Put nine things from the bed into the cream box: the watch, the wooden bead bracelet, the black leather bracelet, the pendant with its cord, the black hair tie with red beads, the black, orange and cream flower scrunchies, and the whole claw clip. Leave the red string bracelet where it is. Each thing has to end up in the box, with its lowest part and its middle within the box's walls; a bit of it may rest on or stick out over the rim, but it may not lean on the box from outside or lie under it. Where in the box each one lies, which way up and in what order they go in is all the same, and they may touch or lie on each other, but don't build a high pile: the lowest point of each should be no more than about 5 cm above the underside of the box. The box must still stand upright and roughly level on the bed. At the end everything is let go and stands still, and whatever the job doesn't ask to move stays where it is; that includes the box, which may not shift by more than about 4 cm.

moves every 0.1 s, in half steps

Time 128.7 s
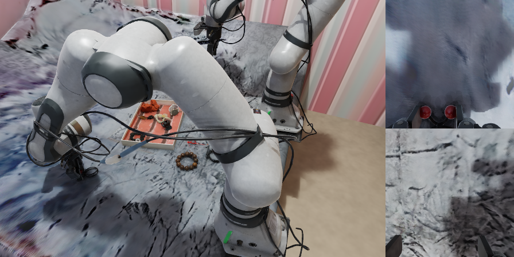C541 R528643556500600500529500596089e609520487 L392692401500600500479500598045e475552361

L499506498500502500460
L500494500
L502482499
L504456503
L507430505
L525400520
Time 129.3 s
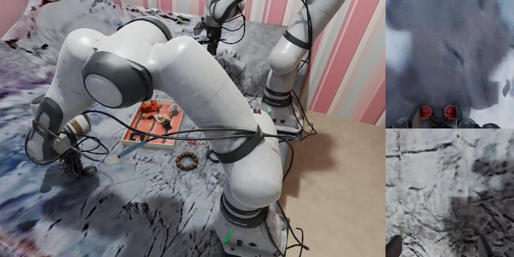C541 R528643556500600500529500596089e609520487 L390690401499600500479499598045e476551361

L548378533
L551394526
L552424515499498494490
L548454501499496494490
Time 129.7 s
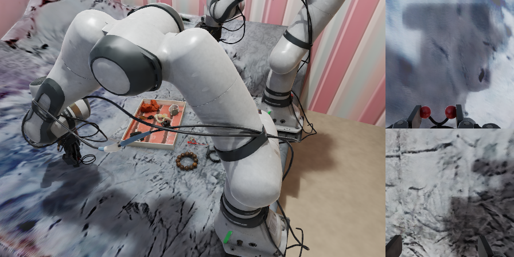C541 R528643556500600500529500596089e609520487 L391678406497600500481500598045e480545361

L542476493499496494490
L539484492501496493490
L535482492501496493490
L528480493500496496490
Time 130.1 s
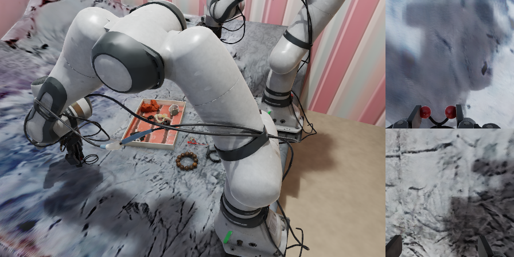C541 R528643556500600500529500596089e609520487 L395678405499600500480500598045e482544361

L519478497
L511484499
L504492500
hold
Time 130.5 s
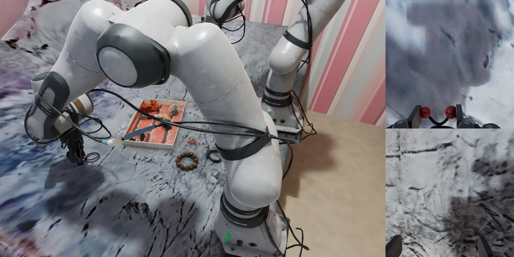C541 R528643556500600500529500596089e609520487 L397675405500600499479501598045e484541360

L498506501
L497508502
L495506503
L493506504
L493506504
L493506504
L493506504
L493504504
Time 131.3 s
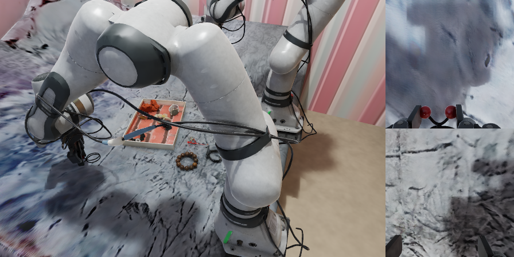C541 R528643556500600500529500596089e609520487 L397675404500600499479501598045e484541360

L493504504
L493502504
L493500504
L492500502
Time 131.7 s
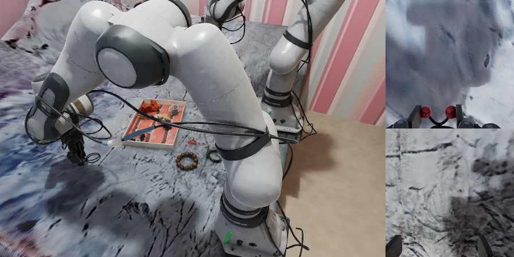C541 R528643556500600500529500596089e609520487 L397676405500600499479501598045e484542360

L494500501
hold
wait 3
L517498514
L532498528
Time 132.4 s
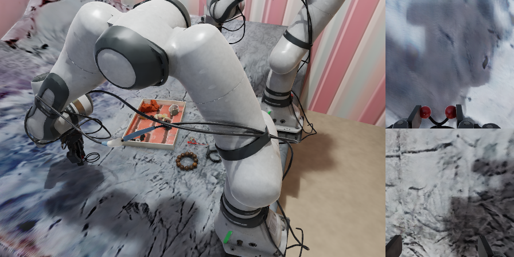C541 R528643556500600500529500596089e609520487 L397676406500600500479500598045e484542361

L554498548
L571498559500498500490
L575496557
L580490554
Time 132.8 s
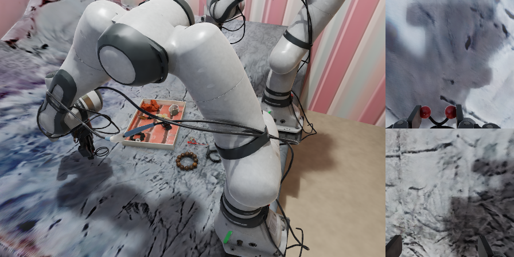C541 R528643556500600500529500596089e609520487 L404677416501600501478500598045e485542364

L582484548497496502490
L584480547
L587478550
L590480551497498504490
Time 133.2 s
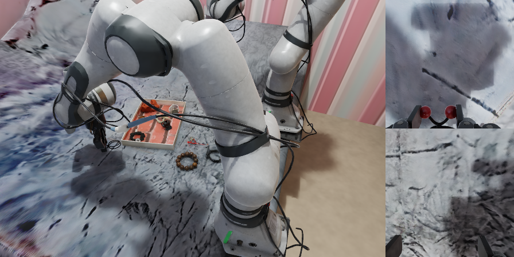C541 R528643556500600500529500596089e609520487 L414677426502600500477500597045e488540367

L589480549
L588482547499496503490
L585482546
L583482546
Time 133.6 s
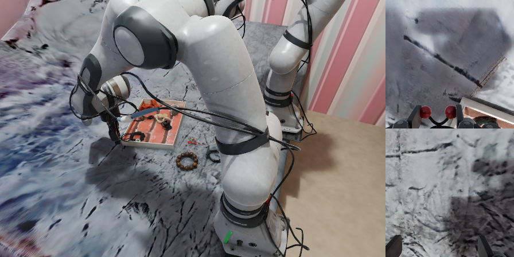C541 R528643556500600500529500596089e609520487 L425676436502600500476500597045e492538371

L584484547497496504490
L584484549
L584484547497496504490
L582488548
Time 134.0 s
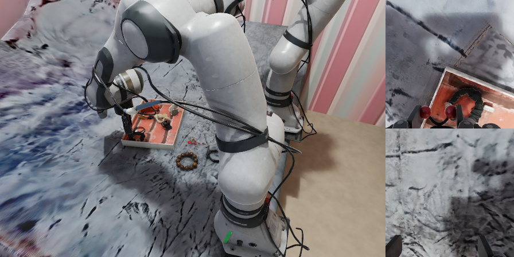C541 R528643556500600500529500596089e609520487 L436676446502600500474500597045e496537375

L579494548500496504490
L575498545
L565520535
L551536522
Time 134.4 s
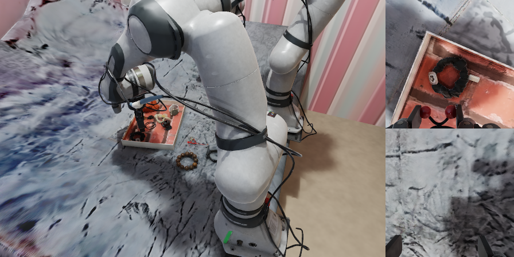C541 R528643556500600500529500596089e609520487 L446677455502600501473500596045e498537378

L537548514497498504490
L523544504
L510544497
L502540495
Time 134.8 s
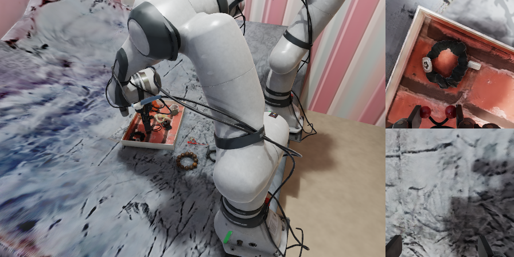C541 R528643556500600500529500596089e609520487 L452683457503600501471500596045e497540381

L496536493
L495532496
L495526496
L496518497
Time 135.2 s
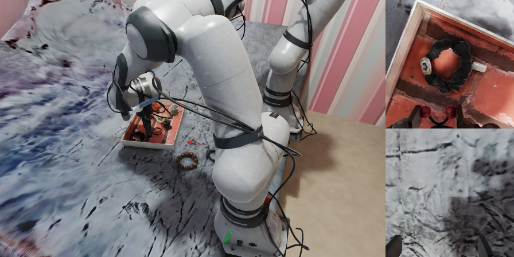C541 R528643556500600500529500596089e609520487 L452688457503600501471500596045e495542383

L495516498
L492516498498502505490
L492518498498502505490
L492516498
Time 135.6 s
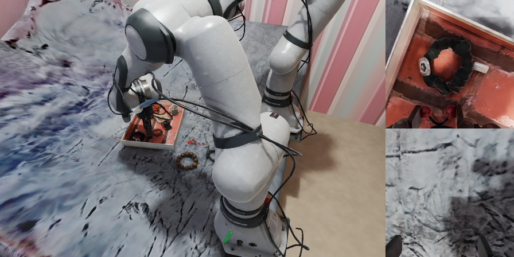C541 R528643556500600500529500596089e609520487 L452690457502600501471500596045e495543384

L492512498
L492506498
L492504498
L492502498
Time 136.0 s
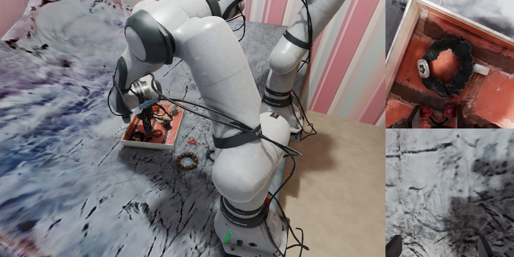C541 R528643556500600500529500596089e609520487 L452691457502600501471500596045e494543384

L495502498497500504519
L498502497497500504519
L501502493498500501519
L502502495500500500512
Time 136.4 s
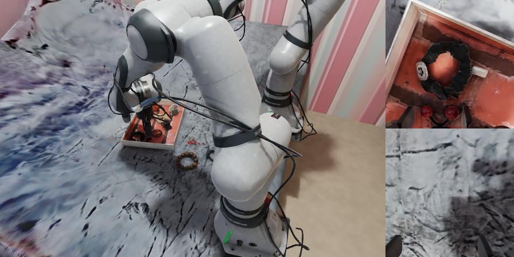C541 R528643556500600500529500596089e609520487 L451691457500600500472500596062e495543385

L503500496
hold
hold
hold
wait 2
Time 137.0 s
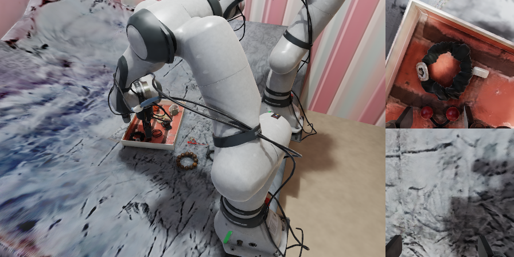C541 R528643556500600500529500596089e609520487 L451691457500600500472500596064e495544385

hold
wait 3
L503496501
L503496501
L503496501
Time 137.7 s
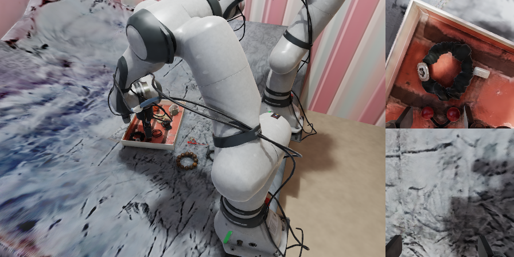C541 R528643556500600500529500596089e609520487 L451691457500600500471500596064e495543385

hold
hold
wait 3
L503474496
L507450496
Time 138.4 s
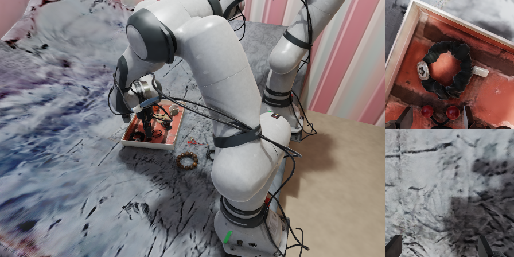C541 R528643556500600500529500596089e609520487 L451690457500600501471499596064e495542384

L526432490497514499500
L547420478497528499500
L572430469496542500478
L588444460496548500478
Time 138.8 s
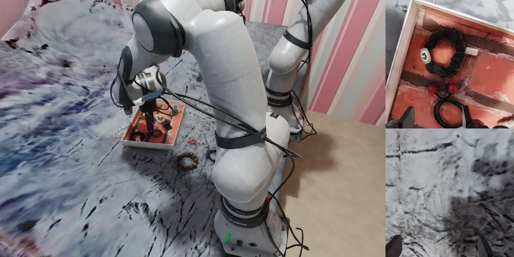C541 R528643556500600500529500596089e609520487 L457681457499600502485498599055e501536380

L570464461495536498482
L573478459495538498492
L574486461496542497500
L559490470497534499500
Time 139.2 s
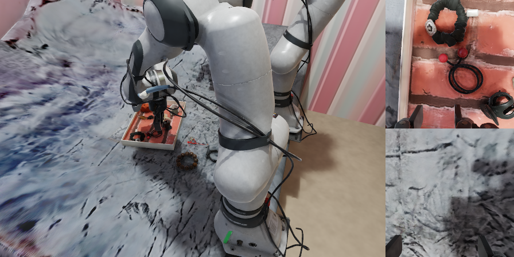C541 R528643556500600500529500596089e609520487 L469678452500600500505500600041e507531376

L566494470500536500500
L570494473500540500500
L556496481503534501500
L564496478503536501500
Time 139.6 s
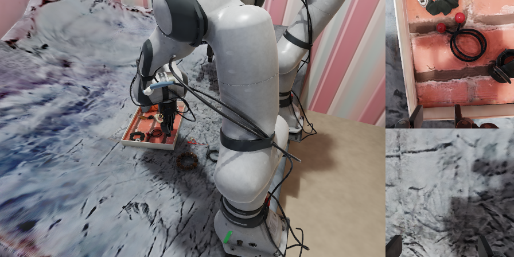C541 R528643556500600500529500596089e609520487 L479678448501600499523501597041e512528374

L568496478503542501500
L555496483503534501500
L561496482503536501500
L567496481503540501500
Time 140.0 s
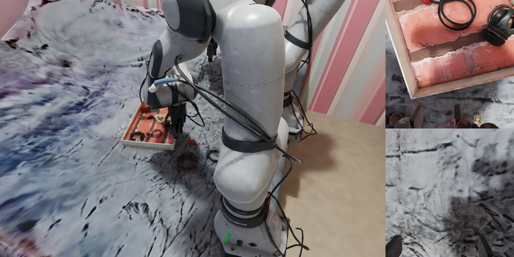C541 R528643556500600500529500596089e609520487 L487678445501600499538501592041e516526372

L551496485503534501500
L561496482503538501500
L565496482503542501500
L553494489503534501500
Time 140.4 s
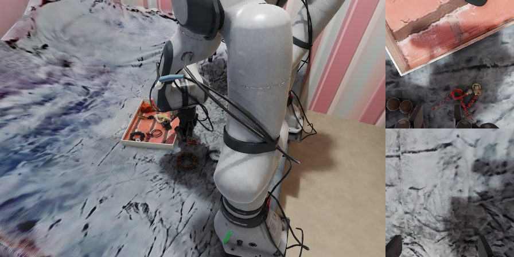C541 R528643556500600500529500596089e609520487 L497679441501600498555501583041e520525371

L561494487504536503500
L567496485504542503500
L554494491504534503500
L562496488503538501500
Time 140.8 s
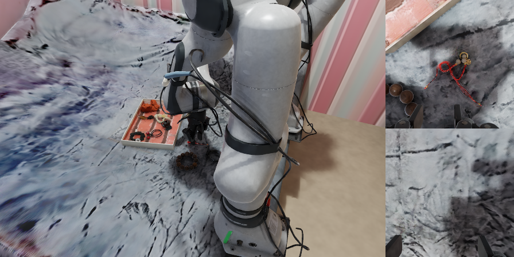C541 R528643556500600500529500596089e609520487 L507680437501600498570501572041e525523369

L569496489503542501500
L557494496504534503500
L567496493504538503500
L571496492504540503500
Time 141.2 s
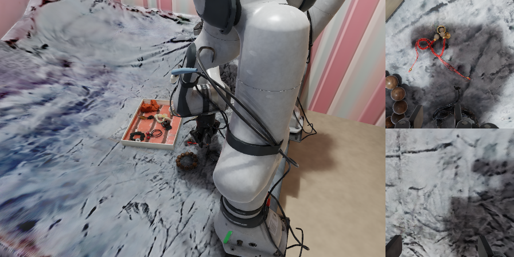C541 R528643556500600500529500596089e609520487 L517681433501600498583501556041e531522368

L560496497504534500500
L558496498505534502500
L553496500505532502500
L549496502504530503500
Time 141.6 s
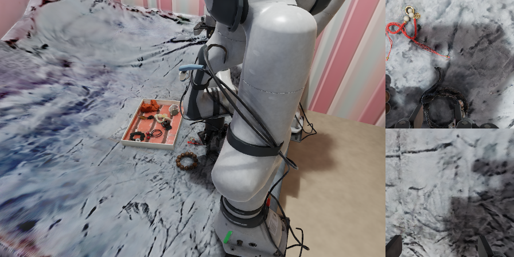C541 R528643556500600500529500596089e609520487 L525682430501600498591500542041e535521367

L546496504503526501500
L537494509504520500500
L530498513504516500500
L526500513504512500500
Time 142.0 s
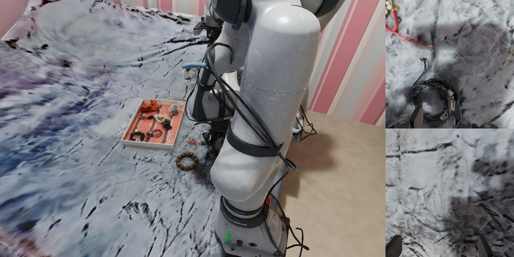C541 R528643556500600500529500596089e609520487 L529682428500600498594501534041e537521366

L526502513504510500500
L527504515504510500500
L529506516504510500500
L532508517502510499500
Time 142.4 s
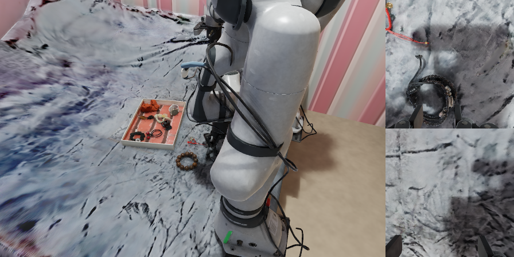C541 R528643556500600500529500596089e609520487 L531683427499600498596502529041e538521366

L530506517503506496500
L530506520
L526504522
L524502523
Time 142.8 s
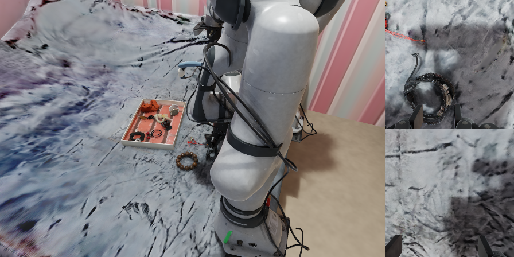C541 R528643556500600500529500596089e609520487 L532684426499600498596502528041e537521367

L524502523
L523502524
L521502521
L515500519
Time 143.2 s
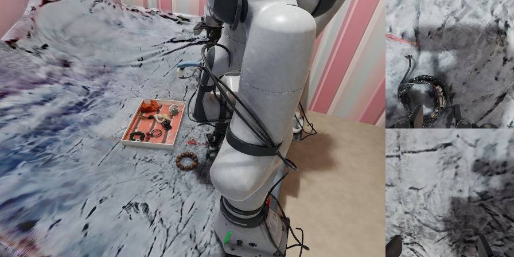C541 R528643556500600500529500596089e609520487 L534684428500600499596500527041e536522368

L508500514
L502500508
hold
L496500497
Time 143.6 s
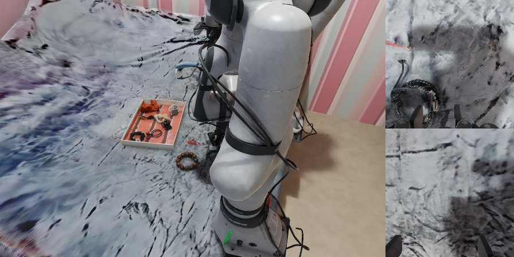C541 R528643556500600500529500596089e609520487 L535684430501600500596499527041e535522369

L494500497
L494498497
L494498497
L496498497
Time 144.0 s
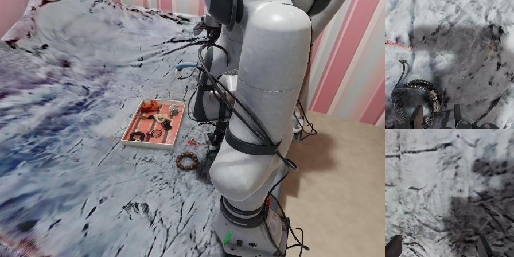C541 R528643556500600500529500596089e609520487 L535684430501600500596499528041e535522369

L496498497
L496498497
L496498497
L496498497
L496498497
hold
L496498497
L496498497
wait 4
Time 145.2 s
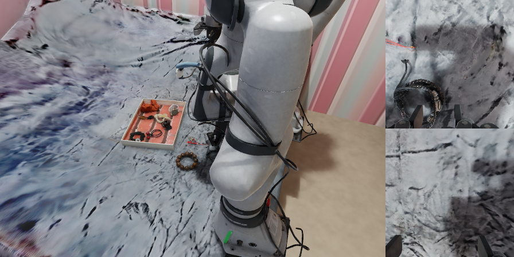C541 R528643556500600500529500596089e609520487 L534684429501600500596499528041e535522368

hold
hold
hold
L503512501499500503500
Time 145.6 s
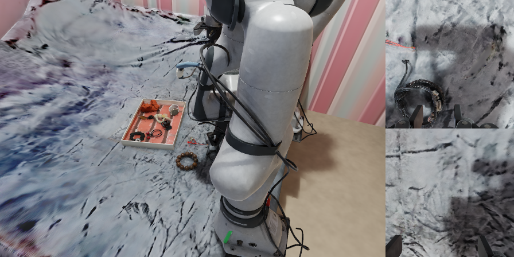C541 R528643556500600500529500596089e609520487 L534684429500600500596500527041e535522368

L502522503
L504532503
L512540505
L519542510502494495500
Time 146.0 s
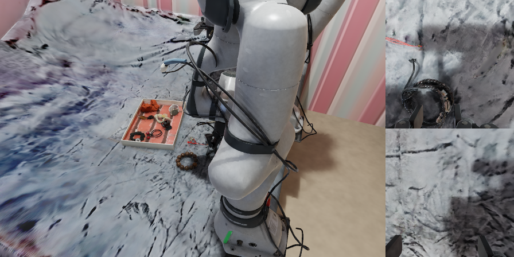C541 R528643556500600500529500596089e609520487 L532686428495600498597505525041e532523370

L522542515502494492500
L524536514502494492500
L524530514502496492500
L521524513504496491500
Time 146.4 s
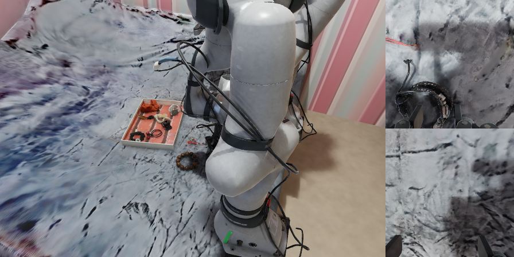C541 R528643556500600500529500596089e609520487 L532689428496600498597505526041e528525375

L521518513505496493500
L518516513505496493486
L517514511503496494486
L517512511503496494475
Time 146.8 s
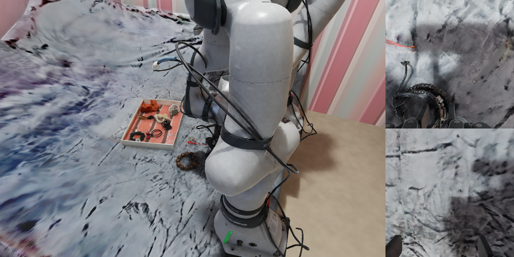C541 R528643556500600500529500596089e609520487 L533690429497600499596503526028e526525376

L517512509502496495486
L513510507502498495473
L506506503501498497483
L506504503501500497486
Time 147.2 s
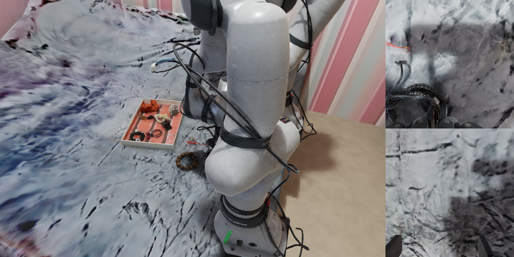C541 R528643556500600500529500596089e609520487 L534691429498600499596502527010e525526378

L504502503499500498490
L506492503499500498491
L506480503499500498491
L500458504499500498491
